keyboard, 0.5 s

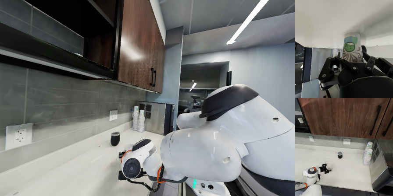R -104 434 632, -19 42 89, -98 0 -20, 88. Camera 505, 0 1 100, 100 -8 0

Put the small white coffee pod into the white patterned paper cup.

> d5 r41 s52 x1
